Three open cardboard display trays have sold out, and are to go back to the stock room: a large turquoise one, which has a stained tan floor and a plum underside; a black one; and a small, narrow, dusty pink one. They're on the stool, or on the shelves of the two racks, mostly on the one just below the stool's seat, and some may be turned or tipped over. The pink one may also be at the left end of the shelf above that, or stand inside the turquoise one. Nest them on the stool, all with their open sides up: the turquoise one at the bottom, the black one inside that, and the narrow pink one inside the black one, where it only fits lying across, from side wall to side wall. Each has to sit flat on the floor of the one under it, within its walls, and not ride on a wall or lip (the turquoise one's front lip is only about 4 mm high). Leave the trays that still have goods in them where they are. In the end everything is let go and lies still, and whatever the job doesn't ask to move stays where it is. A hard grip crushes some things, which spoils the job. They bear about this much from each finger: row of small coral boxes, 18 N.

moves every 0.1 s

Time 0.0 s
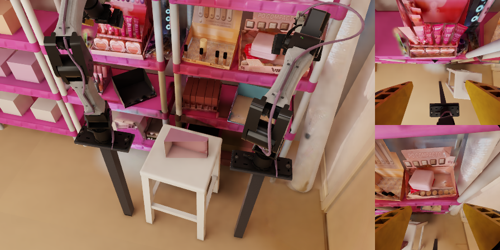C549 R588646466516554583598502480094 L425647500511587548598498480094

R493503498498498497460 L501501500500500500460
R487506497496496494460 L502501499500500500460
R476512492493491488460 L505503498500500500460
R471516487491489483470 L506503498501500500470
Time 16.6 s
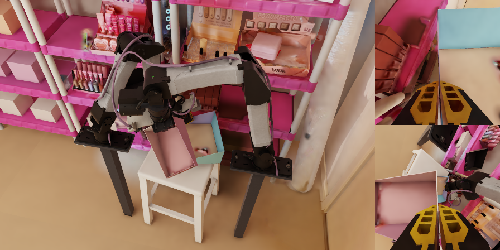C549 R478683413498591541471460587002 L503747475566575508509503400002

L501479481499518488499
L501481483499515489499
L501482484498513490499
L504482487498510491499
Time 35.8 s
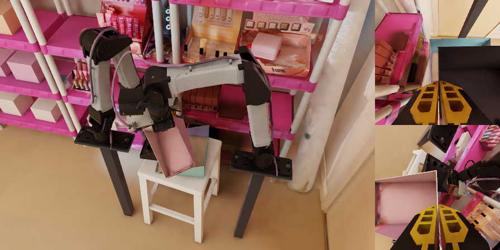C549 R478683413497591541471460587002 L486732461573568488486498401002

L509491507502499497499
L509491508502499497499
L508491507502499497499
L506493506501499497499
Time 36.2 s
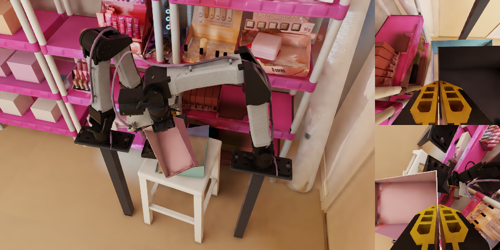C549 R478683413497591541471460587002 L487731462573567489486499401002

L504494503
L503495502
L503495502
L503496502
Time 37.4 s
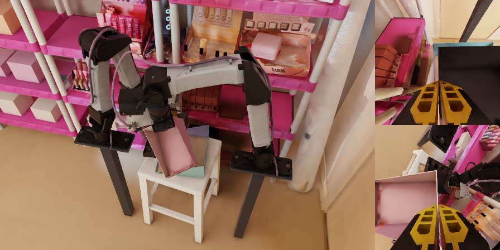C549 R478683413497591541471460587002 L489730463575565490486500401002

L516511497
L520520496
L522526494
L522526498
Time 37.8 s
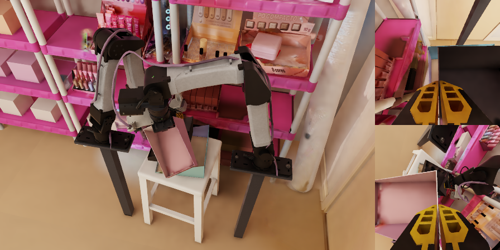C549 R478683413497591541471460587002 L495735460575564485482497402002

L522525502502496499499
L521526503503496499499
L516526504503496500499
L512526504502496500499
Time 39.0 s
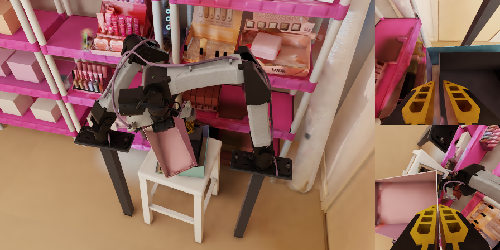C549 R478683413497591541471460587002 L504746460578562488484500401014

L493510500500498504500
L494508500500498503500
L491497500
L488485500
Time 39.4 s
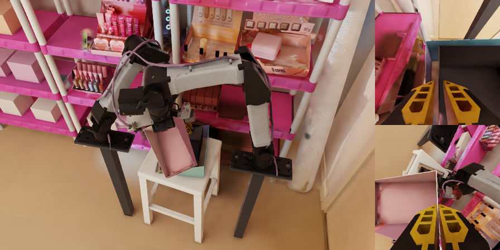C549 R478683413497591541471460587002 L502748459576564488486499401014

L482472501501502501500
L481460505502504500500
L479461504502505500500
L469471497501509503500
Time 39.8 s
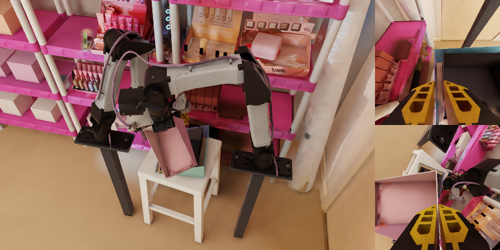C549 R478683413497591541471460587002 L498735463577563492487504401014

L459481489499513506500
L452485487499515508500
L462489484498514506500
R502503507500501502500 L462489479498515505500
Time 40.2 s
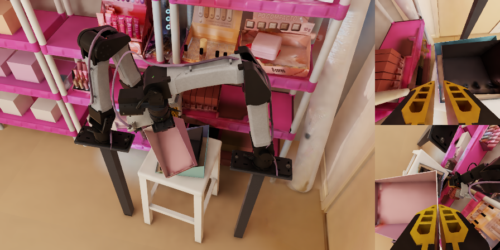C549 R478683413497591541471460587002 L487729465573567489479507402014

R503506513499502504500 L459488477498515505500
R505508517498503505500 L454482480499515504500
R503505516498503505500 L464484481498513503500
R503509521496503509500 L466484477497514502500
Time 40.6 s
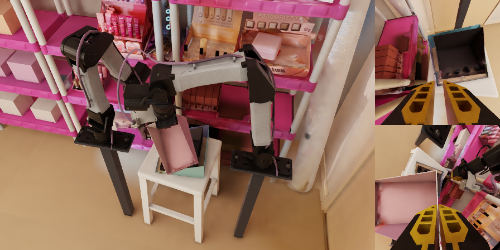C549 R480685418496591541476460588002 L475726463568571485471508405014

R504514525495504511500 L465480476498514502500
R507518532494505514500 L460474478500514501500
R501512524495503512500 L470476480499512500500
R496513523494502515500 L476480478497512499500
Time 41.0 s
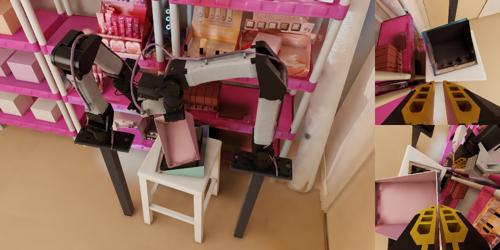C549 R485689429491592538486461591002 L465721462565574483463511408014

R495515525494502516500 L480483476496511499500
R500520530493503517500 L479481479497509499500
R502520535494504519500 L486482484498507498500
R499519534495502521500 L493485486498505498500
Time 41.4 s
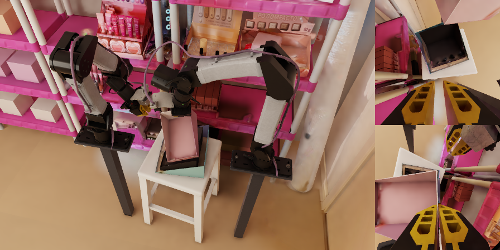C549 R491696439484592535497465593002 L460718459563574478457511410014

R496518533495501522500 L497490487497504499500
R493516530496501522500 L498491490497503499500
R491513526497500521500 L499492491497502499500
R490510521498499520500 L499492492497501499500
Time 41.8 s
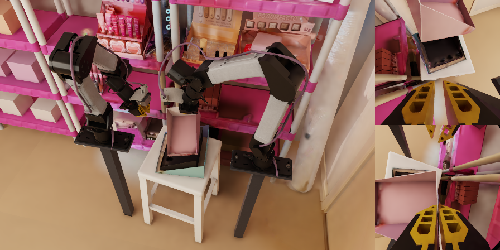C549 R495704449474591532508469595002 L459717457563574477455510412014

R489506517498498518500 L500493494
R488503515499498517500 L500494496
R487500510500498514500 L500496497
R488501507500498512500 L501498498
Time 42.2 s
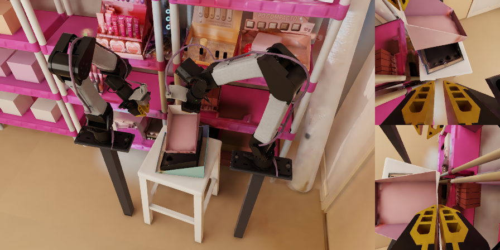C549 R496707454466588532513471595002 L459716456562574475454509412014

R489502504500498511500 L501498499
R492503505499498511500
R493504505499499510500
R493504505499499510500
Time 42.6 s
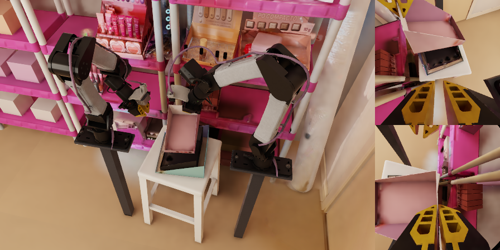C549 R496709455462587532515472595002 L459716456563573474454508411014

R492504505499498510500
R492503503499498509500
R491501502499498508500
R490500500499498507500
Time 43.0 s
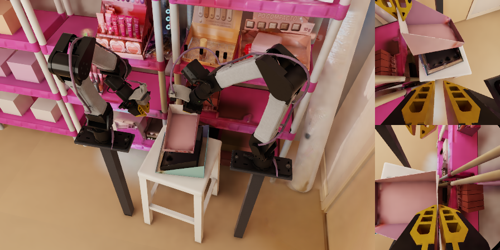C549 R496709456459585532517472595002 L459716456563573475454508411014

R491500500499498506500
R493501500499498505500
R493501499499498505500
R494501499499498504500
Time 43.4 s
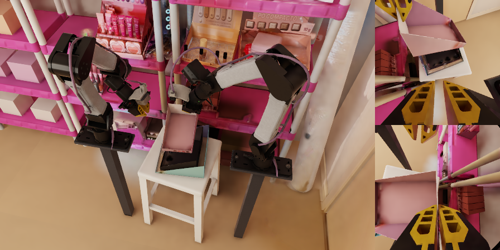C549 R495709456456584531516473595002 L459716456563573475455508411014

R496501499
R497501500
hold
R501502500
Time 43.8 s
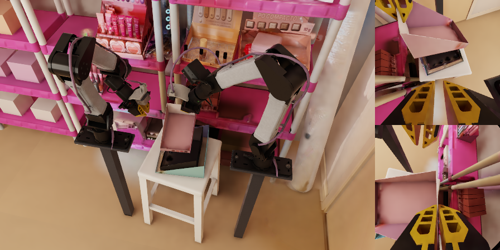C549 R494709456453583531516474595002 L459716456563573475455509411014

R502502500
R502501500
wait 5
R502501500
R504502500499502499500
R504508499
R504514498
R502522497
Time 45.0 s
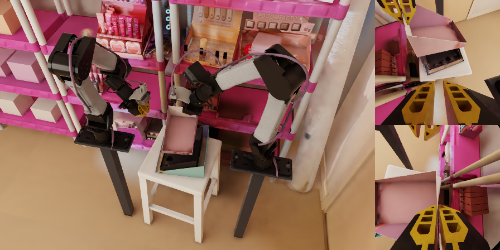C549 R496713455455585529516475596002 L459716456563573475455509411014

R499525498
R495524500502502503500
R492522501503502504500
R491522505502503505500
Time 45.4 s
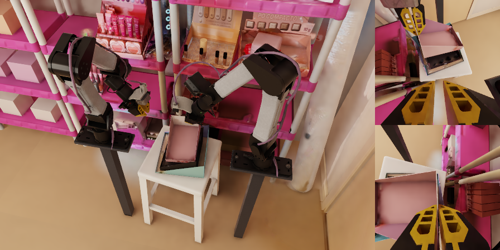C549 R498723453458586527516477596002 L459716456563573475455509411014

R490523508499502505500
R491525510496502506500
R491526510494501507500
R491526510493501507500
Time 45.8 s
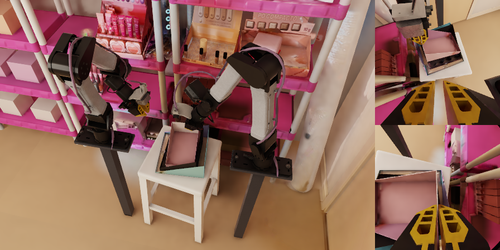C549 R498735454458588523518484597002 L459716456563573475455509411014

R490526510492500507500
R487521510494499507500
R486516511495499508500
R485508510497499508500
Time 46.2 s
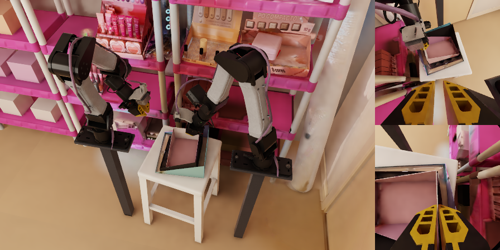C549 R499744455456589515520493598002 L459716456563573475455509411014

R487506508498498507500
R489502507500499505514
R491499506501499503513
R494498505501499502507
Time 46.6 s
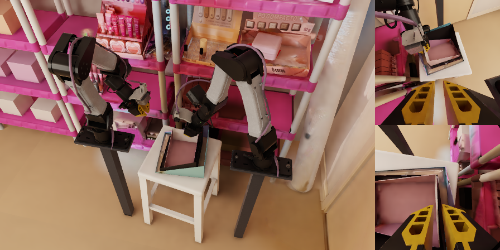C549 R497746456453587513519495598014 L459716456563573475455509411014

R495498504
R495499503
R495499503
R499490501
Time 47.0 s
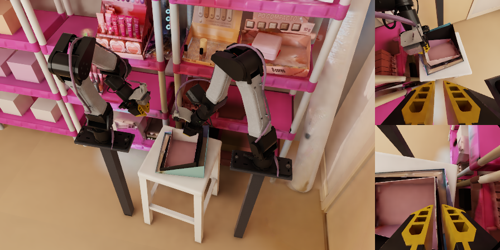C549 R496745457452587514519495598014 L459716456563573475455509411014

R503481499
R510464497
R514447496
R518439493
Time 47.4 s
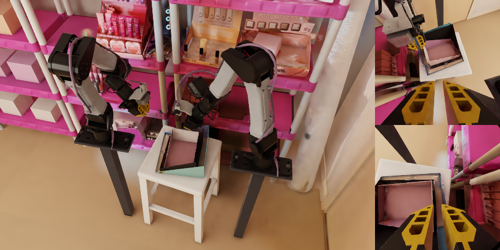C549 R497733459450585516519493598014 L459716456563573475455509411014

R522443487498499498500
R526450482495499496500
R527452482494499495500
R522458484495499496500
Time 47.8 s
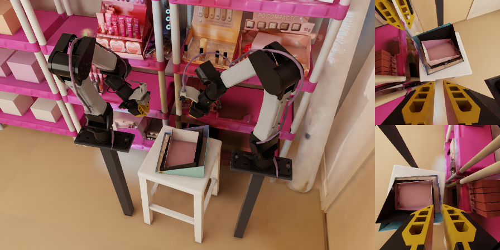C549 R502718458449584517520492598014 L459716456563573475455509411014

R519464485495499496500
R514481486495499496500
R510492488495499497500
R507498491497499498500
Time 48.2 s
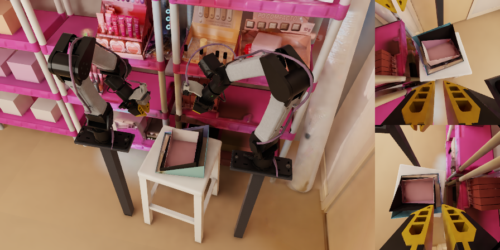C549 R505709456451586515519494598014 L459716456563573475455509411014

R504496494
R502495496
R502495497
R501495498
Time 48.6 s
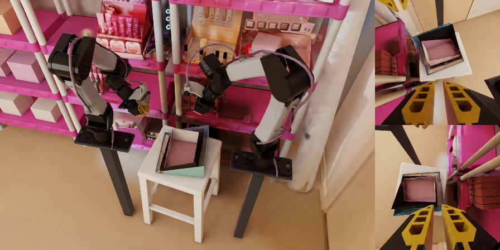C549 R506709455452587513518496598014 L459716456563573475455509411014

R500496499
R500498500
hold
hold
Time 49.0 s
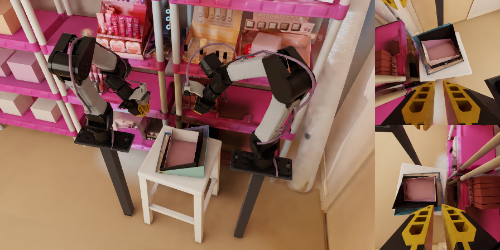C549 R506709454452587513518495598014 L459716456563573475455509411014

hold
hold
hold
hold
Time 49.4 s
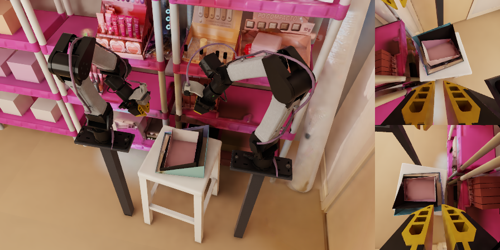C549 R506709454452587513518495598014 L459716456563573475455509411014

hold
hold
hold
hold
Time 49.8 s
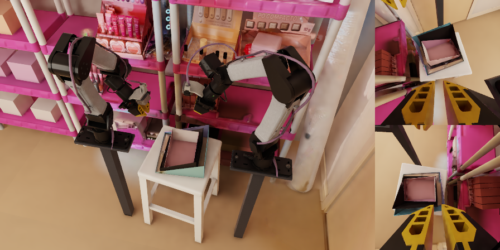C549 R506709454452587513518495598014 L459716456563573475455509411014

hold
hold
hold
hold
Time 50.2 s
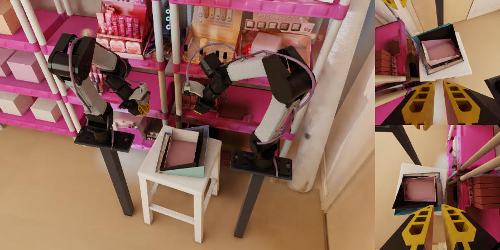C549 R506709454452587513518495598014 L459716456563573475455509411014

done
